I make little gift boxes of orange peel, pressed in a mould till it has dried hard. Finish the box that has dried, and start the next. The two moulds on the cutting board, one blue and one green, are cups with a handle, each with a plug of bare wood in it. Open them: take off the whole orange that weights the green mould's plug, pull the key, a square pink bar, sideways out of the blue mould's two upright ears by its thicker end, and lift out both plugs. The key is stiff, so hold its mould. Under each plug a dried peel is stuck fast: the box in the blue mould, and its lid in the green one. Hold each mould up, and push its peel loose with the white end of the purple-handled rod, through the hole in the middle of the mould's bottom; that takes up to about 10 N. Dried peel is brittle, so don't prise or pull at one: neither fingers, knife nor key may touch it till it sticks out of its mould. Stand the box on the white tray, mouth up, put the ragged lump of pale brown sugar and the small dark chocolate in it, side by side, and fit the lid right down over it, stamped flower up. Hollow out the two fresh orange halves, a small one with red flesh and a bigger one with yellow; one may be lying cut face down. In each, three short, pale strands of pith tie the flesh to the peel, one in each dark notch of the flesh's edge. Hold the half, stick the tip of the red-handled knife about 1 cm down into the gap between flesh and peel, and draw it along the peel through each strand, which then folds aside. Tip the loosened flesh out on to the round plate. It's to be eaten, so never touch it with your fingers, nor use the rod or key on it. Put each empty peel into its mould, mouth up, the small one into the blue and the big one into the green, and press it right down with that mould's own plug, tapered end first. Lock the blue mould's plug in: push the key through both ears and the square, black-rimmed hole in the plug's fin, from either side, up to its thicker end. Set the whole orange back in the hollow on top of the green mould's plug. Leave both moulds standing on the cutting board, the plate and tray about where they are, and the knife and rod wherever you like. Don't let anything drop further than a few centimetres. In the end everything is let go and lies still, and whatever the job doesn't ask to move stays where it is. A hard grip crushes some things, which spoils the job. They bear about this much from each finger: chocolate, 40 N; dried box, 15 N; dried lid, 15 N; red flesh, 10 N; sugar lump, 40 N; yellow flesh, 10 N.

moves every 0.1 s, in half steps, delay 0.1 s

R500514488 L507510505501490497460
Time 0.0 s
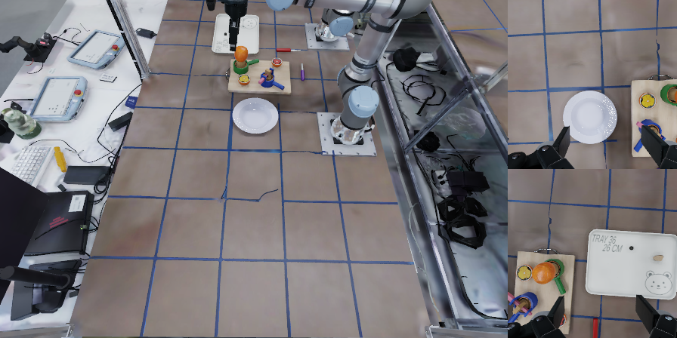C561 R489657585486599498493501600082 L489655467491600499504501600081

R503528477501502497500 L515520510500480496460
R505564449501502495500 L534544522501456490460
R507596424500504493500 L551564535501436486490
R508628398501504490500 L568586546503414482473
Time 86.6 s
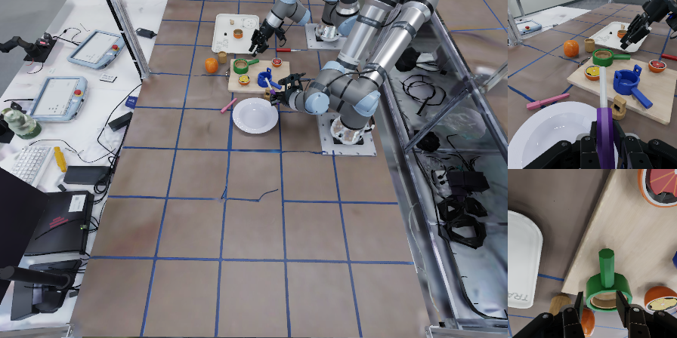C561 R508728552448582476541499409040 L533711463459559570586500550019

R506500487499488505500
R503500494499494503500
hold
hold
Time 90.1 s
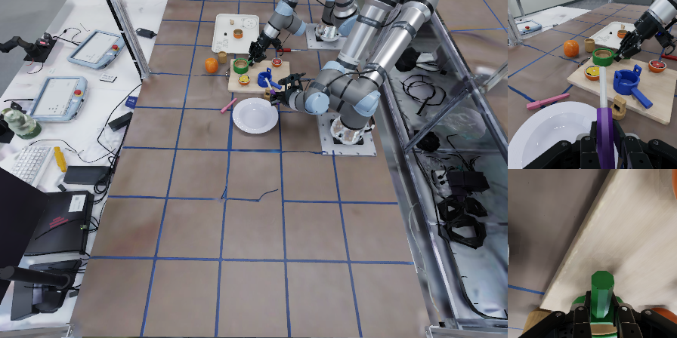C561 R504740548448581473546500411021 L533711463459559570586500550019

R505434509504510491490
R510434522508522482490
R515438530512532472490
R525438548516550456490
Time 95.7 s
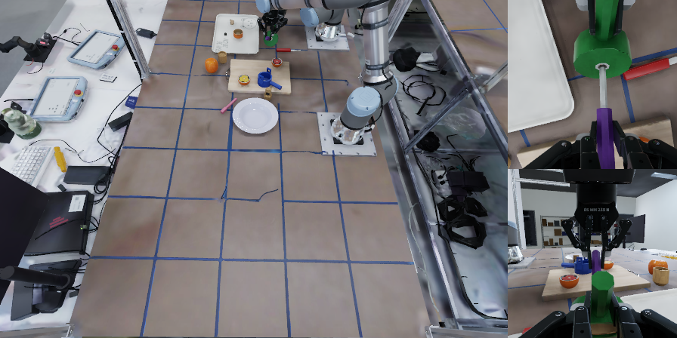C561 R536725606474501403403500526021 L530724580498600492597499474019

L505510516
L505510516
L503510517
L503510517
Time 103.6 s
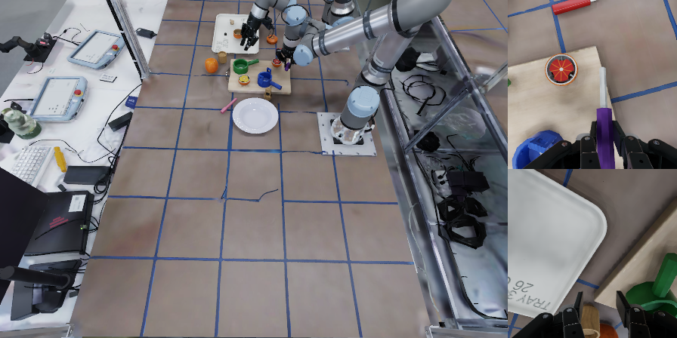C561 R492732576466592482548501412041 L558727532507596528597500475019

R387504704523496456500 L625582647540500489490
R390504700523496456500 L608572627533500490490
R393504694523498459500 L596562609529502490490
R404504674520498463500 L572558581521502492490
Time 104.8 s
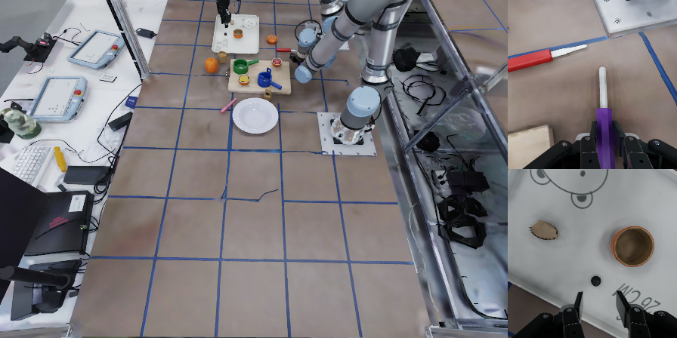C561 R467733621500600500550500414041 L577746556513586549597500475019

L504502500499500498517
L504502500499500498513
hold
hold
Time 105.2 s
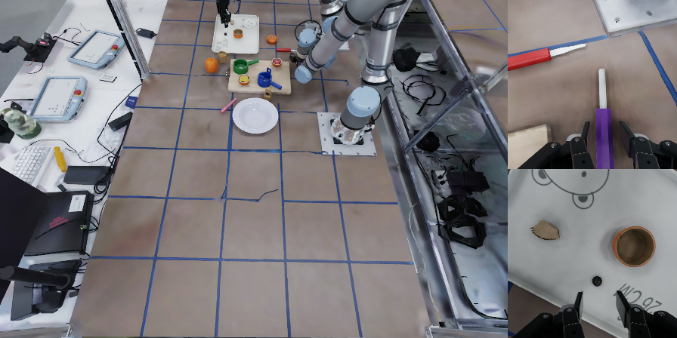C561 R466733621500600500550500413041 L578746556513587548597499475036

L501488497
L499474494
L496452489
L493436483
L492436482
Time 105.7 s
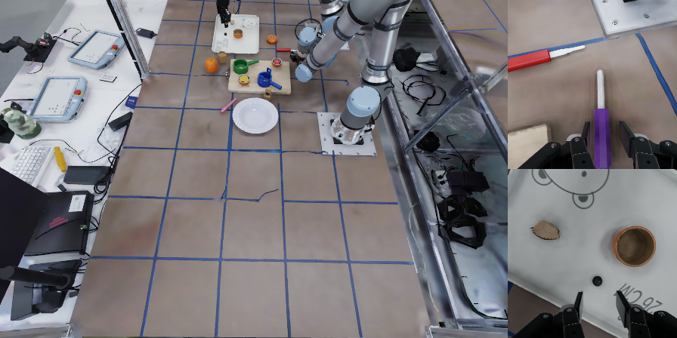C561 R466733621500600500550500413041 L578743555514587548597499475036

L493442483
L495458487
L496474493
L497484495
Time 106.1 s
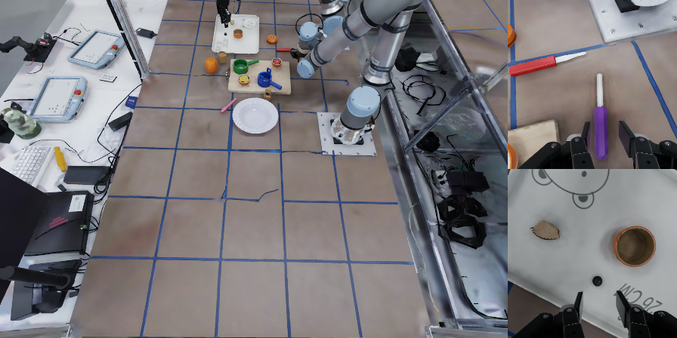C561 R466733621500600500550500413041 L577737553514587548597499475036

L499492498
L497494499
hold
hold
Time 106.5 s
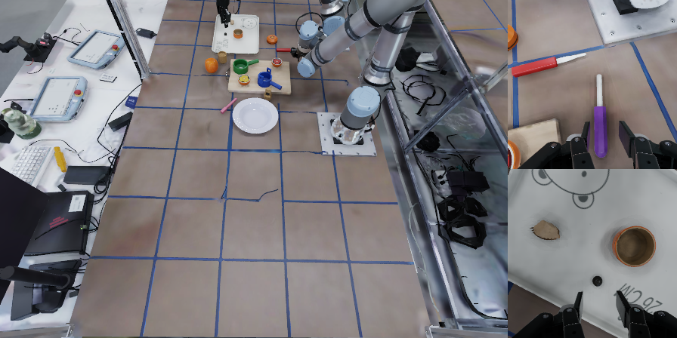C561 R466733621500600500550500413041 L577736553514587548597499475036

hold
R501518502
R501534502
R501560502
R501580502
R501580502
R501574502
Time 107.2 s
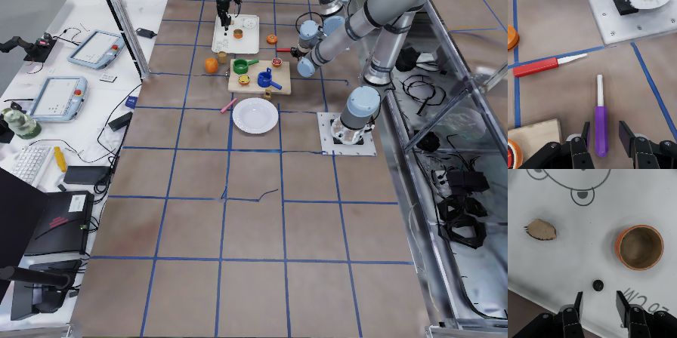C561 R466740622500600500550500413041 L577735553513587548597499475036

R501552502
R503534501
R502518499500500500460
R500510500500498500460
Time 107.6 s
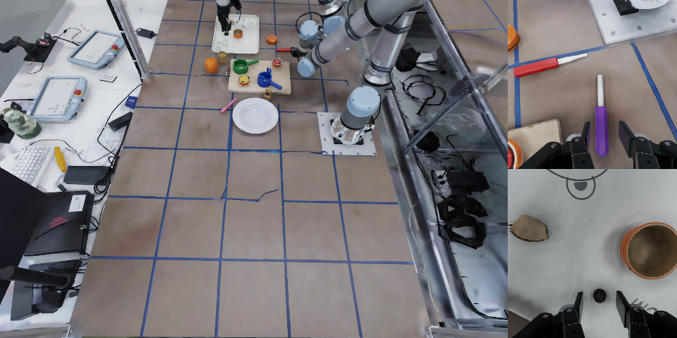C561 R466746622500600500550500413041 L577735553513587548597499475036

R500504500500498500460
hold
R500500500500500500474
R500500500500500500485
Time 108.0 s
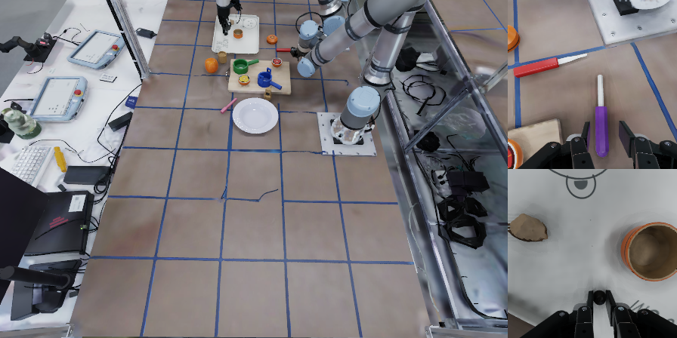C561 R466746622500600500551500414015 L577735553513587548597499475036

R500500500500500500485
R500500500500500500485
R500484500
R500470500
R504452500
R506434499
R521438492
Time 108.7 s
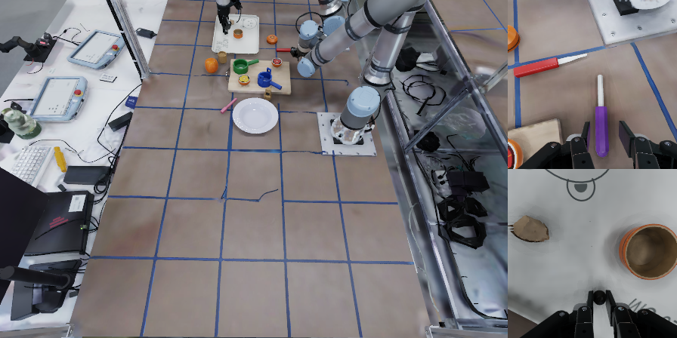C561 R467743622500600500551500414015 L577735553513587548597499475036

R535444489
R561458481
R583472472
R597480467
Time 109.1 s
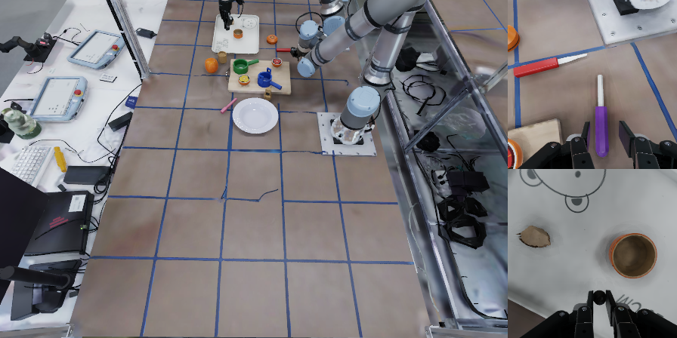C561 R472737620500600500551500414015 L577735553513587548597499475036

R603486466
R590490471
R574492476
R548494484
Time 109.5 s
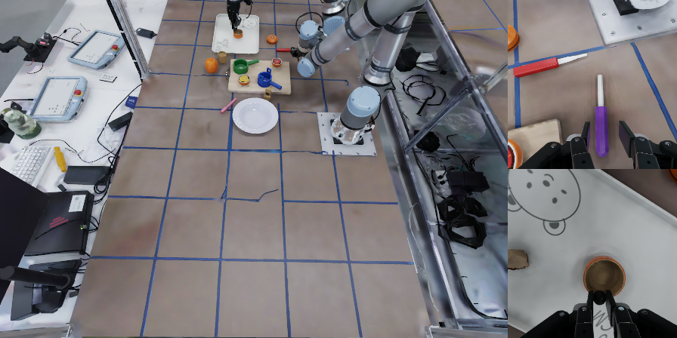C561 R484736616500600500551500414015 L577735553513587548597499475036

R529496490
R515496494
R508496498
R503496498
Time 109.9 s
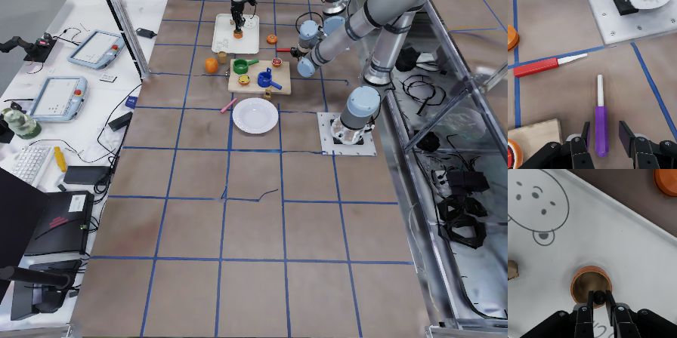C561 R487735615500600500551500414015 L577735553513587548597499475036

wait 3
R500508500
R500520500
R500528500
R500534500
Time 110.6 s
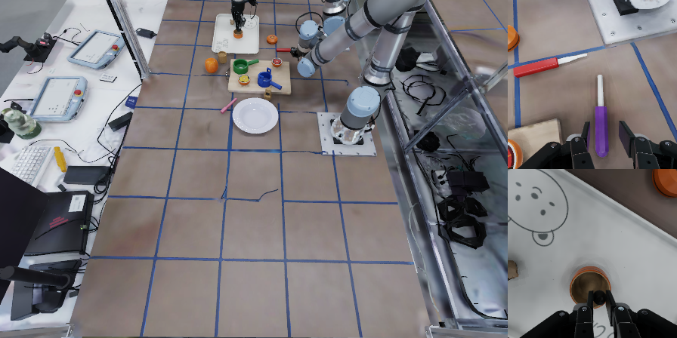C561 R487736615500600500551500414015 L577735553513587548597499475036

R502530499
R500522500
R500514500500500500514
R501508502500500500511
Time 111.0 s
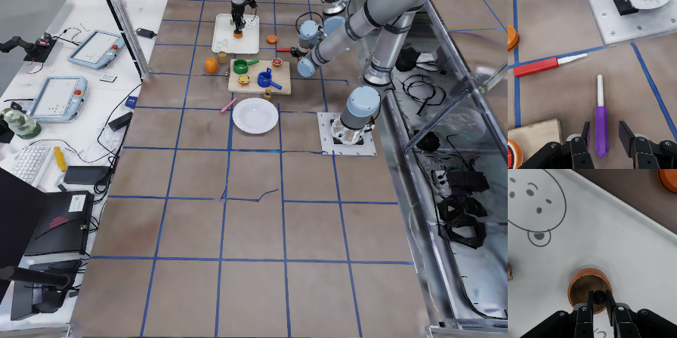C561 R487739615500600500551500414015 L577735553513587548597499475036

R501506502500500500511
R503504501500500500511
R501504502
hold
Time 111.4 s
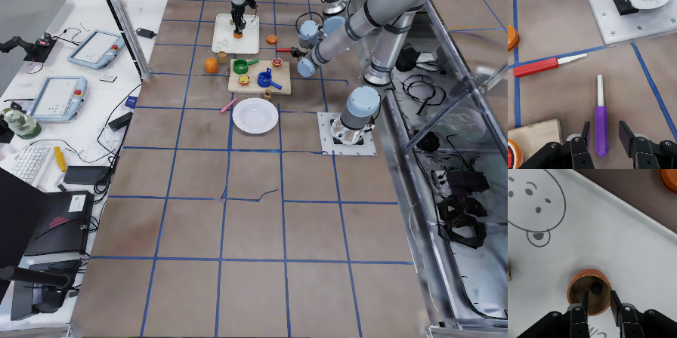C561 R487739615499600500551500414026 L577735553513587548597499475036

hold
R499488503
R499474503
R496468516499500498529
R488464528499500498529
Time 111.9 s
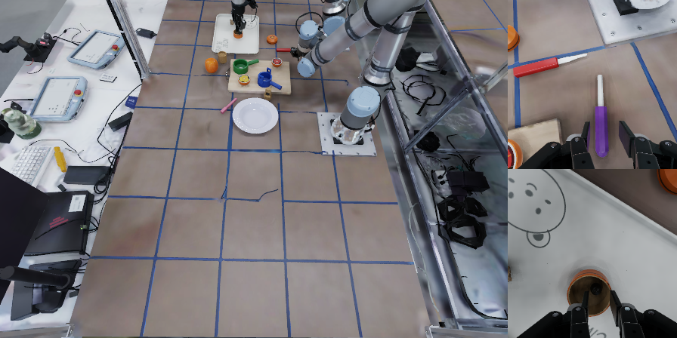C561 R487738615500600500551500414026 L577735553513587548597499475036

R477470560499500498529
R467476586500500500529
R454480624500500500515
R445482652
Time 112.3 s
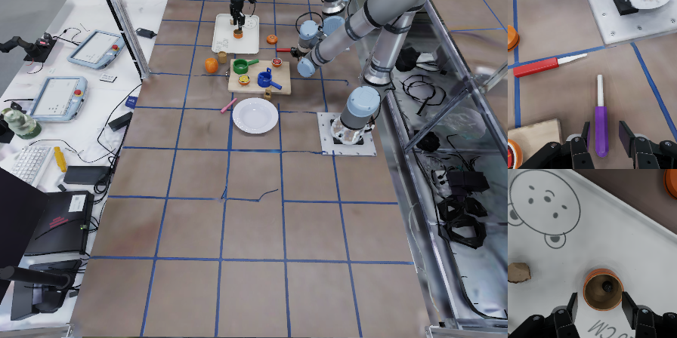C561 R484734623500600500551500414055 L577735553513587548597499475036

R445486657
R447488651
R457492625
R466494596
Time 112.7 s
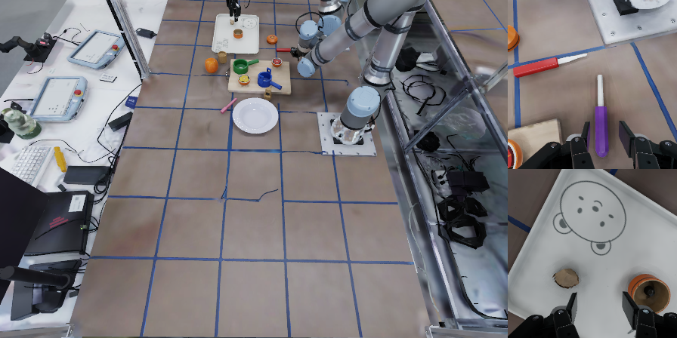C561 R478732641500600500551500414054 L577735553513587548597499475036

R477496564
R487498538
R493500520
R497502511
